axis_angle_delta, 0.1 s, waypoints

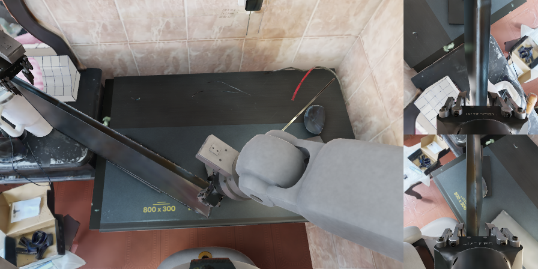R 255 2 336, 17 30 -94, 84 -54 -2, 42. L 552 475 332, 5 15 -99, -84 54 4, 42. Camera 92 16 992, 41 -2 -91, -5 -100 0

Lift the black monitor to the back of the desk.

right position: -0.3 -0.5 -0.9; rotation: 0.34 -0.12 0.93 0.9; gripper: 4.3
left position: 0.3 0.2 -0.4; rotation: -0.95 0.28 0.16 4.6; gripper: 4.3
